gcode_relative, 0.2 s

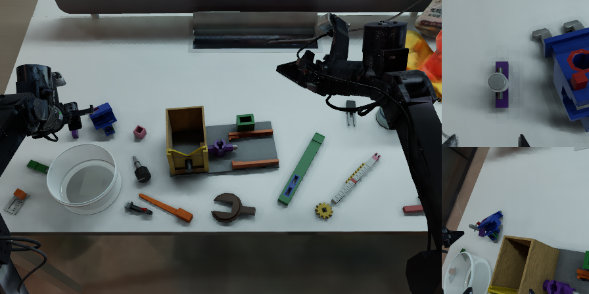R 499 -94 294, 46 78 -43, 34 -60 -72, 30. L 488 398 97, 47 16 -87, 33 -94 0, 32. Camera -4 -5 852, 51 4 -86, 6 -100 0

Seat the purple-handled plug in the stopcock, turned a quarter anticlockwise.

T1 G91 G1 X-1.1 Y-4.7 Z8.8 A1.8 B1.3 C-0.6 S29.6
T2 G91 G1 X0.0 Y0.4 Z0.0 A0.0 B0.0 C0.0 S32.0
